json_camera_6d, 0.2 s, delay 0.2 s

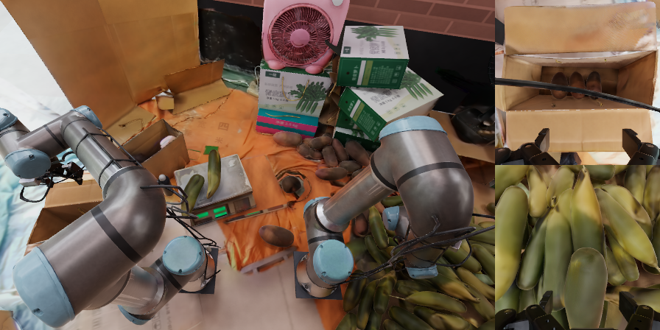R 666 345 1014, 23 70 67, -67 62 -42, 81. L -609 64 886, -2 55 84, -99 10 -9, 88. Camera 1211, 2 -54 -84
{"right": {"position": [0.666, 0.345, 1.014], "rotation": [0.708, 0.357, -0.610, -0.669, 0.616, -0.417], "gripper": 0.081}, "left": {"position": [-0.609, 0.064, 0.886], "rotation": [0.137, 0.831, -0.540, -0.990, 0.104, -0.092], "gripper": 0.088}}

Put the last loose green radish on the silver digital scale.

{"right": {"position": [0.662, 0.344, 1.019], "rotation": [0.664, 0.355, -0.658, -0.707, 0.585, -0.397], "gripper": 0.081}, "left": {"position": [-0.610, 0.064, 0.886], "rotation": [0.137, 0.831, -0.540, -0.990, 0.104, -0.092], "gripper": 0.088}}
